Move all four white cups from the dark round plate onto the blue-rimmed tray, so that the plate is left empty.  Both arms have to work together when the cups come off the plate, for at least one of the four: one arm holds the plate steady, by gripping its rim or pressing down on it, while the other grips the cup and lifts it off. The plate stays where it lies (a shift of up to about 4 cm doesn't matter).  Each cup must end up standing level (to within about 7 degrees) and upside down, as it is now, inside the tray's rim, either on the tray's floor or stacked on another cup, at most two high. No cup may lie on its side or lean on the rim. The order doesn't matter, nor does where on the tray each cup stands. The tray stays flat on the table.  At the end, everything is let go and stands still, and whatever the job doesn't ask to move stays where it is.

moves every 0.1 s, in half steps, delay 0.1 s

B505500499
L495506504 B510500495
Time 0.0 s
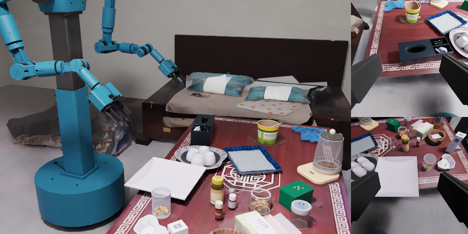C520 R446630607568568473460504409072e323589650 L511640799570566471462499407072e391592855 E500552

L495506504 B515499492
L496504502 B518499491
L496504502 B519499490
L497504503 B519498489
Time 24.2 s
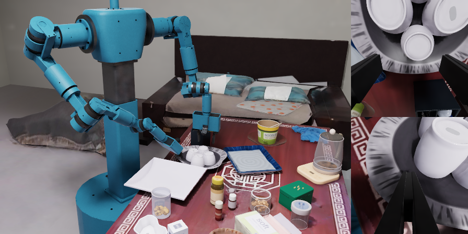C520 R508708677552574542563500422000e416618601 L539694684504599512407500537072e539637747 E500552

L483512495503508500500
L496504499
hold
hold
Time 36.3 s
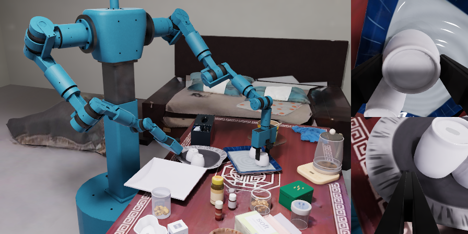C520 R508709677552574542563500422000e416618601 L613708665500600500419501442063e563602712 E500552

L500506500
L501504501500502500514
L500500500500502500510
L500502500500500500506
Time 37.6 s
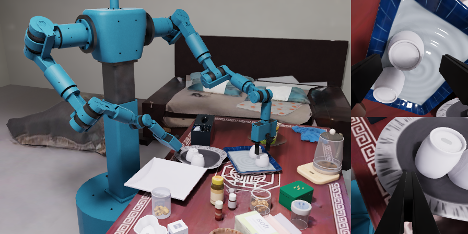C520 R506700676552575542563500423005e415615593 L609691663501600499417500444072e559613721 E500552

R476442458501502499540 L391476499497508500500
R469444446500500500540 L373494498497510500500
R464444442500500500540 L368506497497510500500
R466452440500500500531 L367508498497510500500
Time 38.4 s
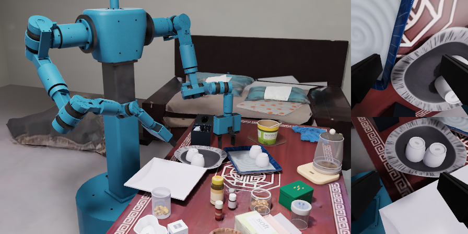C520 R493681656552574542563500422072e405606570 L555690663501600495410499456072e532636733 E500552

R491486480e480498484 L366506497499510501500e415532508
R495494490e487504493 L380510496499510501500
L397512499499508501500
L436522500
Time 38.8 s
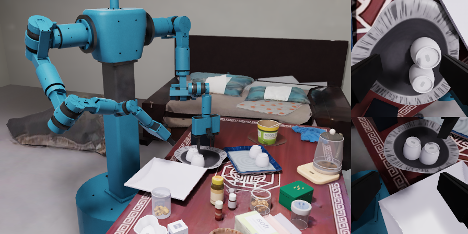C520 R493679654552574542563499422072e403605567 L534692662500600494408498462072e520641735 E500552

L470530499499502501500
L490518502e507502513
L497506503e513500507
hold
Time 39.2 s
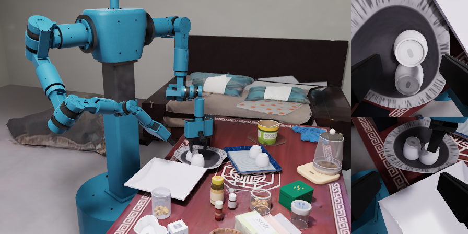C520 R493679654552574542563499422072e403605567 L529696662499600494407497462072e517642737 E500552

hold
hold
L500514497
L501528493
L501538496
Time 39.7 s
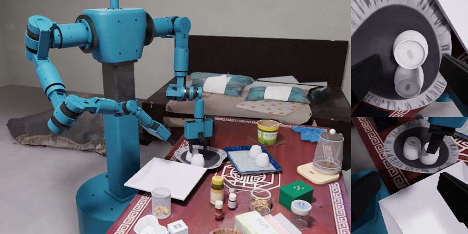C520 R493679654552574542563499422072e403605567 L529699661499600494407497462072e518642737 E500552

L500542497499500501500
L499538499e512500511
L500532500e514500508
L501522501
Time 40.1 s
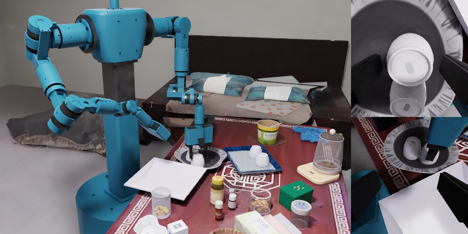C520 R493679654552574542563499422072e403605567 L529706661499600493407496462072e518642738 E500552

L500512500
L500506500500500500494
L500504500500500500494
L500502500500500500489
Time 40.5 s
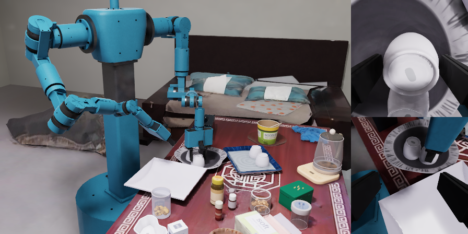C520 R493679654552574542563499422072e403605567 L529708660499600493407496462066e519642739 E500552

L500500500500500500489
L500500500500500500489
L500500500500500500494
L500480497500502500494
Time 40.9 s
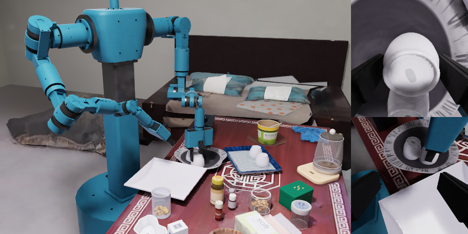C520 R493679654552574542563499422072e403605567 L529708660499600493407496462063e519642738 E500552

L501460496500502500494
L523442502500496500504
L541428509501492499500
L576448522501490499500
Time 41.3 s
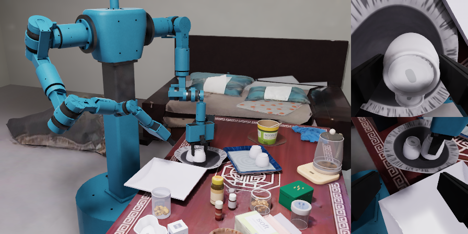C520 R493679654552574542563499422072e403605567 L533696662499600494408497461063e523641738 E500552

L604470538503490500500
L617486548504488498500
L619492549504488498500
L617496550503488500500
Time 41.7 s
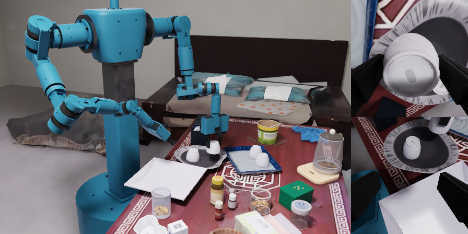C520 R493679654552574542563499422072e403605567 L556692671499600497412498453063e534637741 E500552

L616494549501488499500
L616498549504488498500
L613502549504488498500
L592522540504490498500
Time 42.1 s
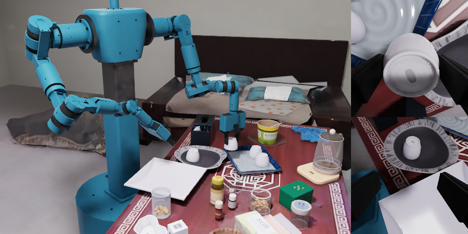C520 R493679654552574542563499422072e403605567 L580692681500600499416499446063e545633746 E500552

L569542529503492500500
L533544515
L510538507501496499500
L500520503
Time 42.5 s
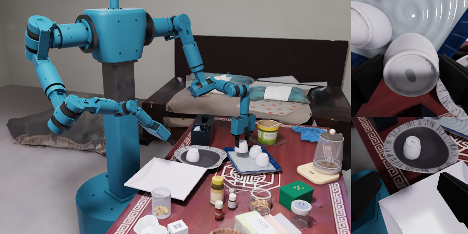C520 R493679654552574542563499422072e403605567 L590700685501600500418501442063e550631748 E500552

L499504501
hold
hold
L500510500
L500520500
